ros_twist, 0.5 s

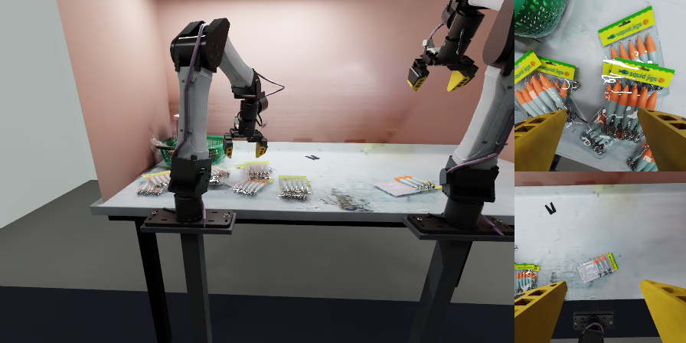R 280 -357 318, 46 -1 -89, 0 -100 2, 94. L 333 213 88, 19 14 -97, 35 -94 -6, 93. Camera -519 126 329, 94 4 -33, 5 -100 0

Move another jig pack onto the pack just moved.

right_twist: {linear: {x: 0.000, y: 0.000, z: 0.000}, angular: {x: 0.00, y: 0.00, z: 0.00}}
right_gripper: {position: 0.094}
left_twist: {linear: {x: -0.023, y: 0.112, z: -0.001}, angular: {x: 0.12, y: 0.06, z: 0.53}}
left_gripper: {position: 0.094}
